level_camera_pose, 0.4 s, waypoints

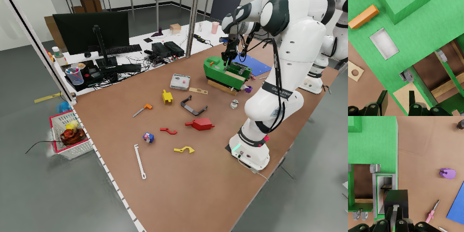R 602 461 1192, -3 100 1, 56 1 83, 8. L 435 541 1046, 3 100 -5, 93 -1 36, 32. Camera 752, 5 74 67, 100 -7 0
R650615548497600501556501583008 L609635511503600495593499536032

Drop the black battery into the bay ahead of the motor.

R639624541500600500556500583000 L594638506500600500580500561032
